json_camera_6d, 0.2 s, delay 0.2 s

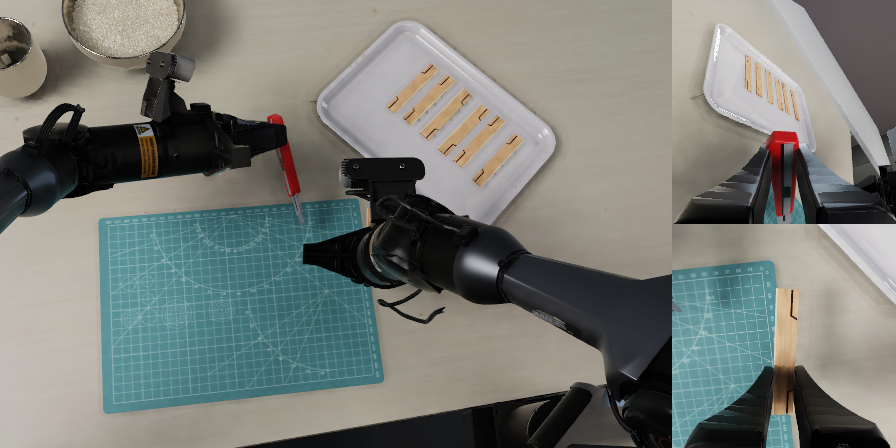R 42 39 839, -8 10 99, 100 5 8, 13. L -72 -97 824, 88 -15 45, 48 24 -85, 16. Camera 850, 10 -33 -94
{"right": {"position": [0.042, 0.039, 0.839], "rotation": [0.040, -0.994, 0.102, 0.996, 0.048, 0.077], "gripper": 0.013}, "left": {"position": [-0.072, -0.097, 0.824], "rotation": [-0.017, -0.960, -0.281, 0.478, 0.238, -0.845], "gripper": 0.016}}

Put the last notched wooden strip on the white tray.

{"right": {"position": [0.058, -0.095, 0.886], "rotation": [0.418, -0.902, 0.109, 0.909, 0.413, -0.059], "gripper": 0.000}, "left": {"position": [-0.072, -0.099, 0.818], "rotation": [-0.019, -0.957, -0.291, 0.477, 0.247, -0.844], "gripper": 0.000}}
